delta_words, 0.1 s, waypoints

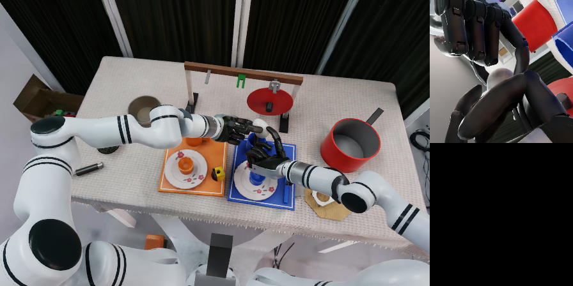R 139 673 395, 8 -10 99, -51 85 12, 43, tips -24 96 120, -41 131 137, -37 79 86, -44 88 62, -63 86 55. L 127 670 404, 100 -10 0, 8 77 63, 56, tips 7 87 124, 25 134 144, 24 83 82, 40 84 70, 57 81 61. Camera 834, 0 88 47, 100 0 0

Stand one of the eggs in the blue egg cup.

R right 0 tipaway 0 close 43t500500500i500500500l500500500 L right 2 away 1 tipaway 0 close 36t499503496i500491499m500500500
